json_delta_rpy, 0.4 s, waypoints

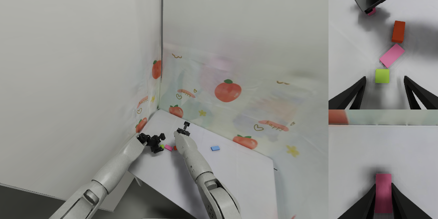R 714 -125 16, 56 -31 -77, -48 -87 0, 27. L 582 71 42, 19 -61 -77, -95 -31 1, 71. Base. Camera 156 61 874, 70 -1 -71, 1 -100 3

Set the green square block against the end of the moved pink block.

{"right": {"position": {"x": 2.3, "y": 0.9, "z": -0.7}, "rotation": {"roll": 0.2, "pitch": 0.5, "yaw": -0.4}, "grip": 0.79}, "left": {"position": {"x": 4.1, "y": -3.8, "z": -20.5}, "grip": 0.77}, "base": {"forward": -0.4, "left": 0.5, "turn_left": 0.0}}
